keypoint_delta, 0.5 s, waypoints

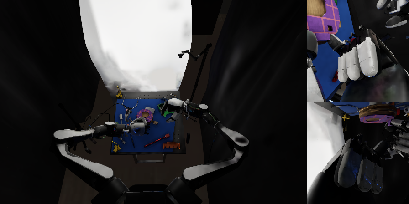R 75 1038 536, -82 19 -54, 54 -6 -84, 41, tips 46 107 67, 49 41 73, 27 75 4, 40 74 -11, 54 71 -26. L -73 1104 537, 17 89 42, 94 -2 -33, 20, tips 31 -98 70, 28 -53 73, 13 -73 13, 26 -76 -3, 41 -77 -15. Camera 1206, 0 85 53, 100 0 0

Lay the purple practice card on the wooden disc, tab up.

R500500500497500505503500495t500499500i500500500 L499503498482500509520499495t500500500i500500500
